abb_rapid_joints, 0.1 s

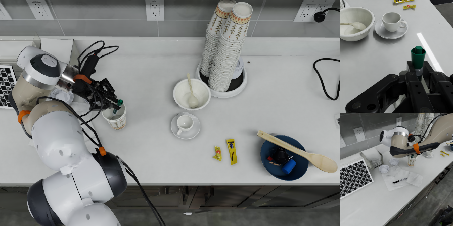R joints 25 50 4 -60 -44 70 -46, 627 109 153, -20 -81 -56, -97 25 -1, 17. Camera 122 -73 1075, 46 -1 -89, 0 -100 1
MoveAbsJ [24.6,49.6,4.1,-60.0,-43.8,69.9,-45.7], vmax, fine, tool0;
g_MoveTo 16.8;

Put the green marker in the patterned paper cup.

MoveAbsJ [24.1,50.6,4.4,-60.5,-43.0,71.4,-44.9], vmax, fine, tool0;
g_MoveTo 0.4;
